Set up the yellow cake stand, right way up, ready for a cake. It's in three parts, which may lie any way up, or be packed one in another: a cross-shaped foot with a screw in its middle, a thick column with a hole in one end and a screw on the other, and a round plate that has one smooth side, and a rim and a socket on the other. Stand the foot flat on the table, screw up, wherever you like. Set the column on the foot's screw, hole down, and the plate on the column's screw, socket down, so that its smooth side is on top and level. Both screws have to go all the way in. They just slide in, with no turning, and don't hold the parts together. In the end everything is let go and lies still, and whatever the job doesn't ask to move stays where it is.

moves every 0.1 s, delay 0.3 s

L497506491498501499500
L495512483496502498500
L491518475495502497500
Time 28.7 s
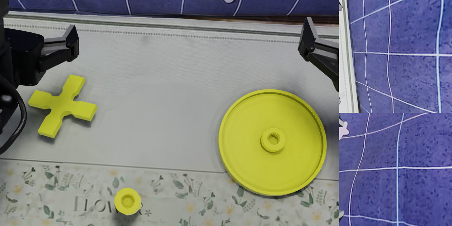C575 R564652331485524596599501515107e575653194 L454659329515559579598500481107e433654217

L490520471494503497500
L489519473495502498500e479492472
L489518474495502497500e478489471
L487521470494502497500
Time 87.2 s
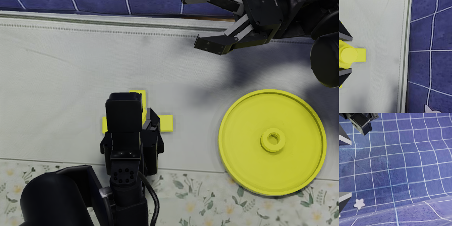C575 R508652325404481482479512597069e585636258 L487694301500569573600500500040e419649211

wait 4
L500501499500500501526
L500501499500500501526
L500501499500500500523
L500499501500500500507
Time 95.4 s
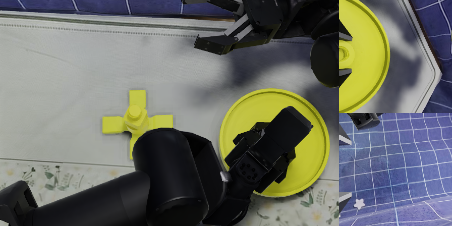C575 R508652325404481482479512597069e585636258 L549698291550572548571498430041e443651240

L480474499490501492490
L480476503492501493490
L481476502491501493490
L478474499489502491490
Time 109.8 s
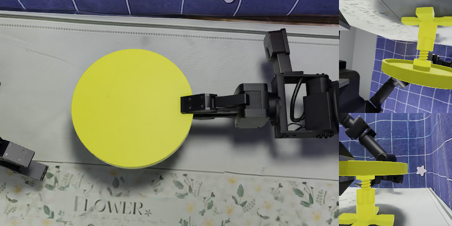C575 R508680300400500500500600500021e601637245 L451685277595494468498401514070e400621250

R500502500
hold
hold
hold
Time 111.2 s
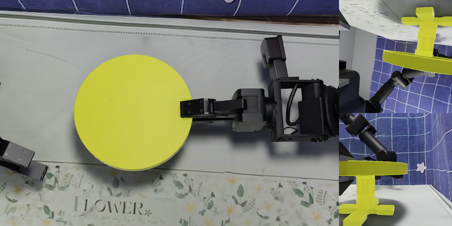C575 R508686300400499500499600500021e597638246 L451685277595494468498401514070e400621250

R500501500500500500526
R500501500500500500526
R500501500500500500522
R500501499500500499506
R500501500
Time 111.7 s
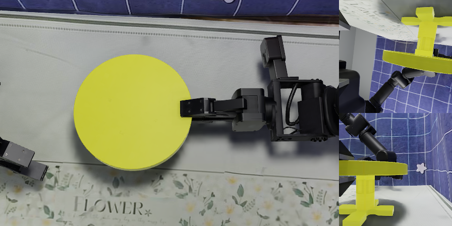C575 R507685300400499500499600500032e597638246 L451685277595494468498401514070e400621250

hold
hold
R510501500
R519500500
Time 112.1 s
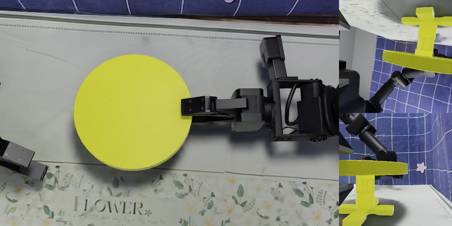C575 R507686300400499500499600501045e597638246 L451685277595494468498401514070e400621250

R523501501
R519501501
R516501501
R514501500
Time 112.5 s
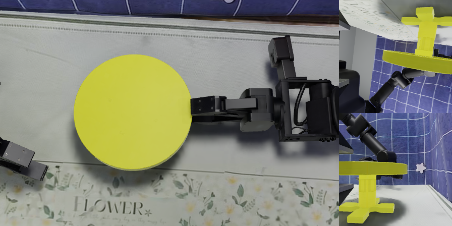C575 R512686300400499500499600500045e599637246 L451685277595494468498401514070e400621250

R511501500
R506501500
R505501500
R507501500
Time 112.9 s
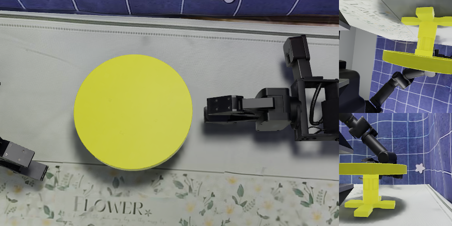C575 R518685300400499500499600501045e602636246 L451685277595494468498401514070e400621250

R509501500
R509501500
R507501500
R504501500
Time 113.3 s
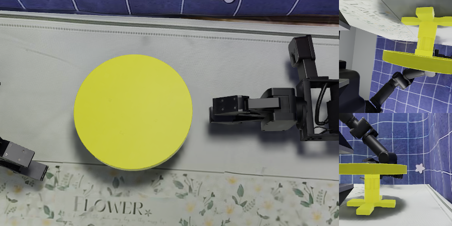C575 R520686300400499500499600501045e603635246 L451685277595494468498401514070e400621250

hold
hold
hold
hold
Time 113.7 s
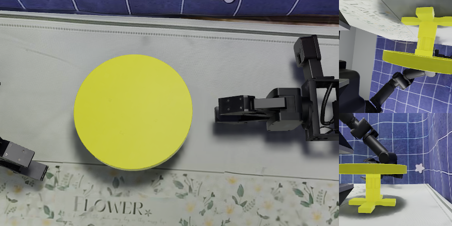C575 R522686300400499500499600501046e604635246 L451685277595494468498401514070e400621250

hold
hold
hold
hold
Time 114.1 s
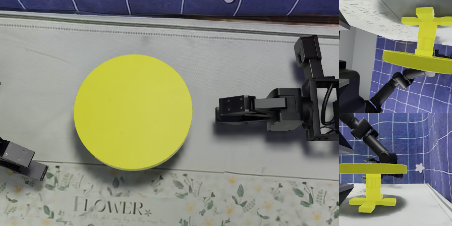C575 R522686300400499500499600501046e604634246 L451685277595494468498401514070e400621250

hold
hold
hold
hold
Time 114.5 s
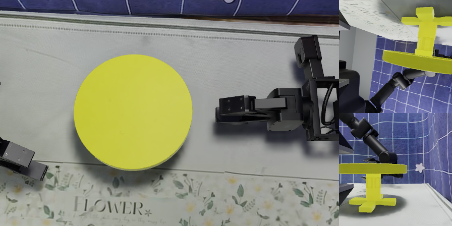C575 R522686300400499500499600501046e604634246 L451685277595494468498401514070e400621250

hold
hold
hold
hold
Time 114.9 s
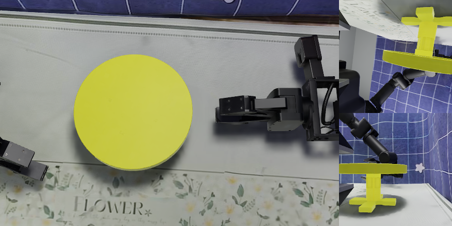C575 R522686300400499500499600501046e604634246 L451685277595494468498401514070e400621250

done
